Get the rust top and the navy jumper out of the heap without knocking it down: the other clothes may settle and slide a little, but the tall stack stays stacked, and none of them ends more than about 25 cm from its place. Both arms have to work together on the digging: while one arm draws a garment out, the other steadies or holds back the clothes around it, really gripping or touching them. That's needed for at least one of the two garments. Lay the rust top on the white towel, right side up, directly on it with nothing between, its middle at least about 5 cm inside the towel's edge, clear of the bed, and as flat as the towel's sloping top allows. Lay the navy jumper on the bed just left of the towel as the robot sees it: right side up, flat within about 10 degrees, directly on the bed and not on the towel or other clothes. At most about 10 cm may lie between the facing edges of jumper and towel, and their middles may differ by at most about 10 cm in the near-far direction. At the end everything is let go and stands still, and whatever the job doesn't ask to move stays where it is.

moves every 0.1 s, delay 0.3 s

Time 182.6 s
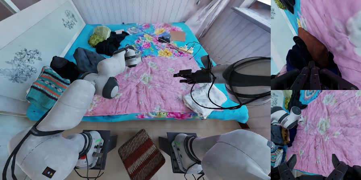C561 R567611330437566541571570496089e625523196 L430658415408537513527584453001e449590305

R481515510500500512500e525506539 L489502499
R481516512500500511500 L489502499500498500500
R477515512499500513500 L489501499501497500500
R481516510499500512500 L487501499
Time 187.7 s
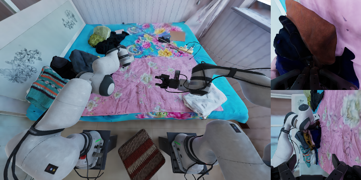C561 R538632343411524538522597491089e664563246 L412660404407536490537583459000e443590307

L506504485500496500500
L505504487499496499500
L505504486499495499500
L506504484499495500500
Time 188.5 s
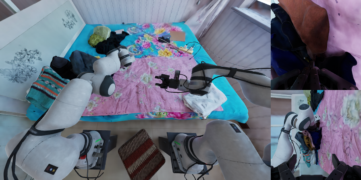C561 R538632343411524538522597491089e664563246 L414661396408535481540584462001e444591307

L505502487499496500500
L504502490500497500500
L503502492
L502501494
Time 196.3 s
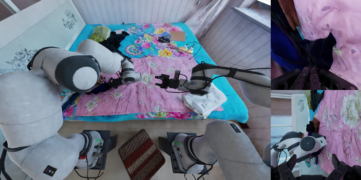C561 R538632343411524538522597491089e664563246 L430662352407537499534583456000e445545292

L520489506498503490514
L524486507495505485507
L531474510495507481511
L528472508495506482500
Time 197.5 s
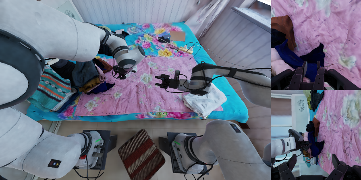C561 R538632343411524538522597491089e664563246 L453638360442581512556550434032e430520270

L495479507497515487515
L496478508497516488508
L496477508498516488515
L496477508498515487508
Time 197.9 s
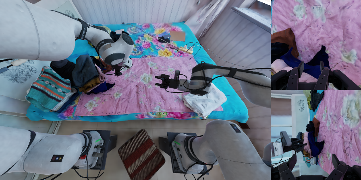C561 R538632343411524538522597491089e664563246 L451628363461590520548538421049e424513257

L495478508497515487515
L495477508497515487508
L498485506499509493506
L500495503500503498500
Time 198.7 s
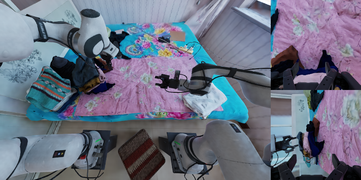C561 R538632343411524538522597491089e664563246 L449615366490597521529523407072e421509245

L499498504
L500498504
L500499504
L499499503
L499499503
L500499503
L500499503
R503499503e500499499 L500499503
R510493510502502499500e499493496 L500499503
R520485520505503497500e496484492 L500498503
R529475528508505495500e492472487 L500499503
R536465534510505494500e487463484 L500500502
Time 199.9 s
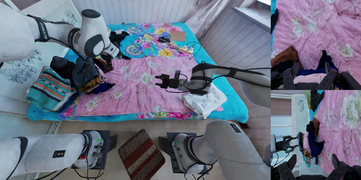C561 R540631345411524539523597491089e663561245 L448615366490597522529524407072e421509245

R540456538512505493500e482458482
R542447539514505492500e476454480 L500499502
R540439538515505490500e469450480 L500499502
R533432535515503488500e461448481
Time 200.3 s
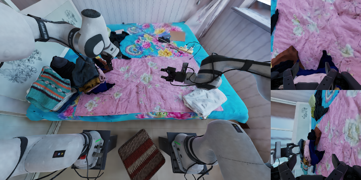C561 R554617359417525550531595504089e659550240 L448615367490597522529524407072e421510245

R523428531515501487500e453448484
R511428526515499486500e445450487
R496432522514497485500e438454492
R479441520512495485500e432459499
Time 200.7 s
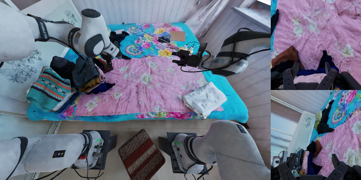C561 R568589375424525560547585525089e644531233 L448615367490597522529524407072e421510245

R462455518510492484500e427466508
R447474517507490484500e424474517
R435494516503487486500e424484526
R427515515500485487500e427494535
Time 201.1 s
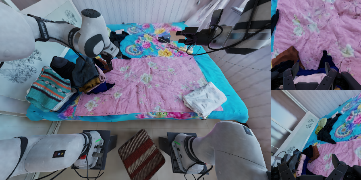C561 R560563384426530559562565544089e618515233 L448615367490597522529524407072e421510245

R423537514497484489500e431504543
R422556511494484492500e439514549
R424571506491483496500e447523554
R430580501489483499500e457531557
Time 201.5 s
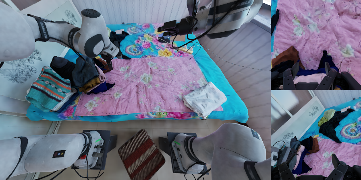C561 R530568389422545543562551559089e590512246 L448615367490597522529524407072e421510245

R438584495486484502500e467538558
R444584489485485506500e476543556
R449579484485486509500e484546553
R457570482485489511500e492548549
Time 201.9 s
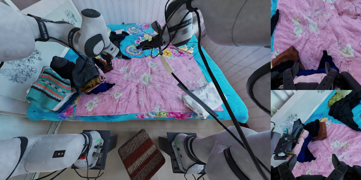C561 R499601387416552515548560564089e571523267 L448615367490597522529524407072e421510245

R464560481485491513500e499548543
R469548482486493515500e503547538
R475538484487495516500e506546533
R481528487488496515500e509542527
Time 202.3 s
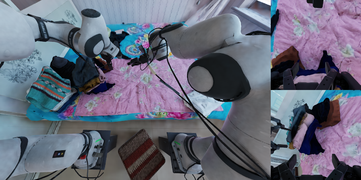C561 R480631378408539489527579555089e565541287 L448615367490597522529524407072e421510245

R486519490490497514500e509537521
R490512493492499512500e509531516
R493509495494500510500e508525512
R496506497495500508500e506519508
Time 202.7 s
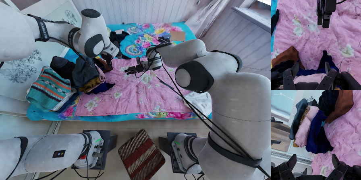C561 R471644372404515478505591541089e567558298 L448615367490597522529524407072e421510245

R498503500497500505500e503513505
R500502500e501506502
hold
hold
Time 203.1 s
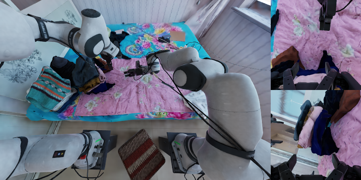C561 R469647371402502478494593535089e569566302 L448615367490597522529524407072e421510245

R501503499
R501503498
hold
hold
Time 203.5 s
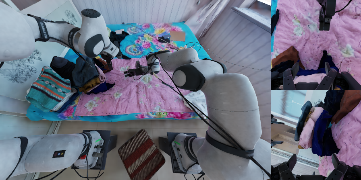C561 R469646371402502478494593535089e570567302 L448615367490597522529524407072e421510246

hold
L490509506496495499507
L480518512492490498507
L480519514492491498505
L483516514492491499506
L483515509491489499506
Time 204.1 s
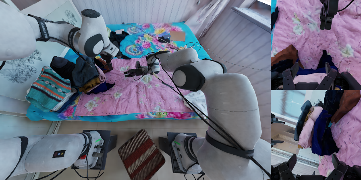C561 R469647371402502478494594535089e570567302 L444619369489598516536519409079e420511250

L482514511492490499506
L481518512492490498505
L482518508491488498505
L486512507493492498500
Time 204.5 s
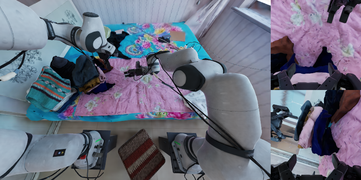C561 R469647371402502478494594535089e570567302 L436626375490599504549508413085e418515263

R488500500498502499500 L488514502497498499500
R476500500496505499500 L489515492
R468501500495507499500 L485514490
R470501499495506499500 L485511492
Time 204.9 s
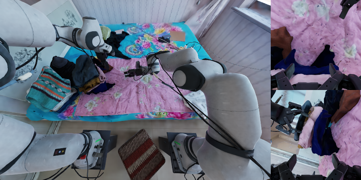C561 R468647371402502478495594534089e569566302 L429633377491599493558500419090e416519272

R474500501495506499500 L490502492
R474500501495507499500 L491499491
R471500500495507499500 L490499493500501500500
R470500499495507499500 L490500496500503499500
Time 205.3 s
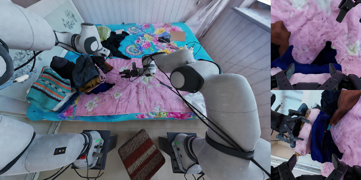C561 R455647370401502487498596527089e564566300 L424638374491599494558500418090e415519271

R472500501495507499500 L488501496500505500500
R473500502495507499500 L484502495500505500500
R476500502496504499500 L481502494500505501500
R478501502498502500500 L479503494499505501500
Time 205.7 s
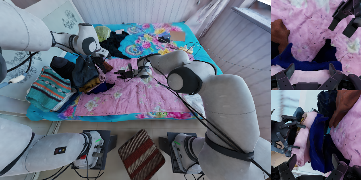C561 R443647370400503496502598520089e560566299 L422637373492600495555500416090e414518269

R481502503 L478505493499505501500
R483502502 L479505493499504501500
R489500502 L483504494499503501500
R491499502 L488501496500503501500
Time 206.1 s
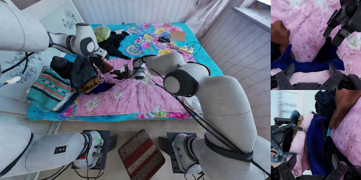C561 R434647370400503499503599516089e556567297 L419637372492600495549500413090e414517268

R492501502 L489500497
R491502501 L488500497500502501500
R491501501 L487501497
R494499502 L489501498500502501500
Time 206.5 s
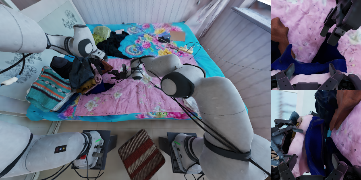C561 R430647370400503500503599516089e553570297 L416638371492600495547500411090e413517267

R497500502 L488501498500503501500
L487501497500504501500
L486501497500503501500
L488501498
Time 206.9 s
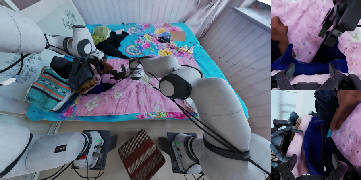C561 R428647370400503500503599516089e552571297 L415638370492600495544500410090e413516267

L491501499
L492500499
L492500499
L492500499
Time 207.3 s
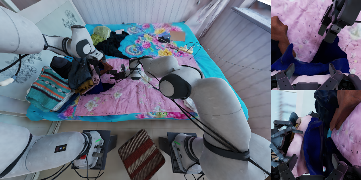C561 R428648370400503500503599516089e552572297 L413638370491600496542500409090e413516267

L493500499
L493500499
L493500499
L493500499
L493500499
L493500499
L493500499
L493500499
L491498498497499508500
L488497497494497514500
L489494498494498513500
L492493499496499506500
L492490498
L493489498
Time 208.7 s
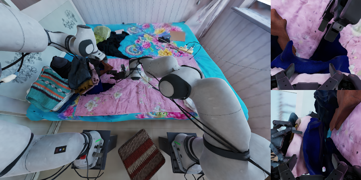C561 R428648370400503500503599516089e552572297 L411638369478597489544500410090e413517268

L494489497
L495489497
L496492497
L497495497
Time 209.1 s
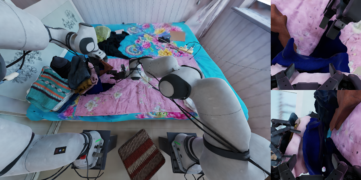C561 R428648370400503500503599516089e552572297 L410635369477597489545500411090e414518269

L498497498
L498497498
L498497498
L498498498
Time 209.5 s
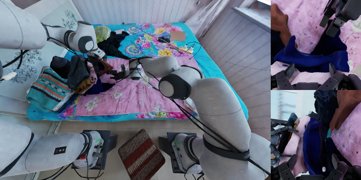C561 R428648370400503500503599516089e552572297 L409633369477597488545500410090e414517268

L498498498
L498498498
L498498498
L498498498
L499499498
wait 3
R492498499499501498500
R483497498497502496500
R477495497497503494500
R477495497497503494500
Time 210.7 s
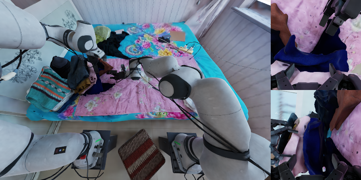C561 R427648370400503500503599516089e551571296 L409633369477597488545500410090e414517268

R482497499497502496500
R483498500498502497500
R484500501
R484500501
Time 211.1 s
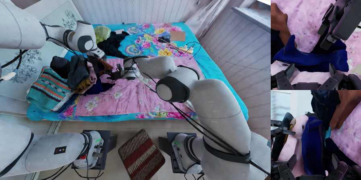C561 R418646368401511503511599511089e546571293 L409633368477597488545500410090e414517268

R486500502
R487501503
R487501502
R488501501
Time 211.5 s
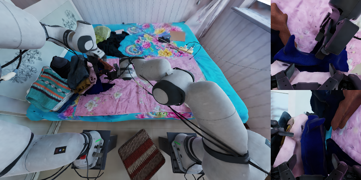C561 R412645368401512505512599510089e543574291 L409633368477597488545500410090e414517268

R490501501
R491501502
R491501502
R490501501
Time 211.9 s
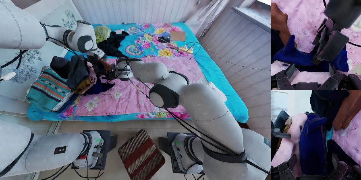C561 R407646369401512505512599510089e540578290 L409633368477597488545500410090e414517268

R490501501
R490500501
R489499501
R490498501
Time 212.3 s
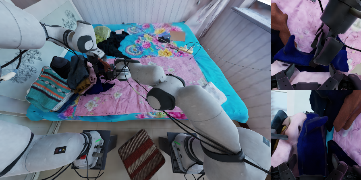C561 R403646369401512505513599510089e537583289 L408633368477597488545500411090e414517268

R492498500
R492499498
R491499498
R490499498
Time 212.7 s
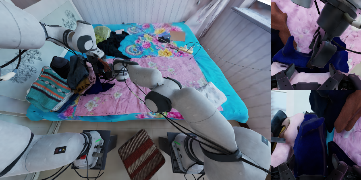C561 R400646370401512505513599510089e536587288 L408633368477596488545499410090e414517268

R492500497500499499460
R495501496500499499460
R497501496500499500460
R498502496500500500460
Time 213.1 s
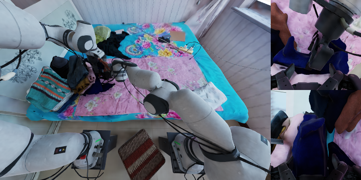C561 R398647370401512505513599509085e535591287 L408633368477597488545500410090e414517268

R498503497500500499460
R497501496500500499460
R496500496500500500460
R496500496500500500460
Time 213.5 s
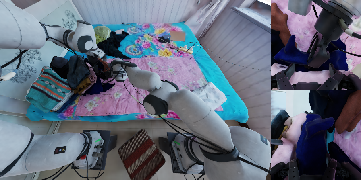C561 R398647370401512505513599509059e534591287 L409633369477597488545500410090e414517268

R496500496500500500460
R496500496
R496500496
R496500496
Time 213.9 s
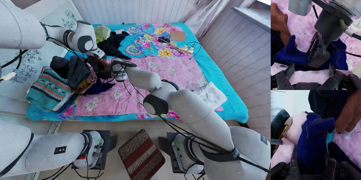C561 R398647370401513505513599509057e534591287 L409633369477597488545500410090e414517268

R496500496
R496500496
R496500496
R496500496
R496500496
R496500496
R496500496
R500501497 L504501500501499499500
R503502497 L507503501
R507503497 L511505502501498499500
R510503498500499501460 L513506502501498498500
R513503499499498503460 L516507504502498498500
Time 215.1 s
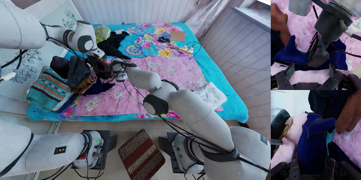C561 R399647370401513505513599509054e535590287 L410633368478597488545500411090e414517268

R515503500499497505460 L517507504502497498500
R516501501499497506460 L519509504502497498500
R516500502499497505460 L518509504502497497500
R517500503498498505460 L517508504502497497500
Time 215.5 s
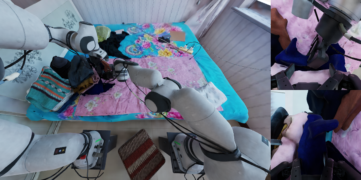C561 R403649370401510503511599507047e537588289 L415635369480597489548500412090e415518269

R517499504498498505460 L517508503502497497500
R516498504499498505460 L517508503502497498500
R513497504499498505460 L514507502501498498500
R510495503500498504490 L510505502501498498500
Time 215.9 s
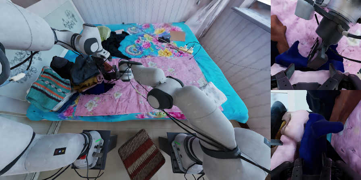C561 R409650370400505500505600503042e541588292 L422638370484598490552500414090e415518271

R507494503500499503490 L505503501
R506493503500499503490 L505503501
R507493502500499504490 L506503501
R508493502499499504490 L507504501501499499500
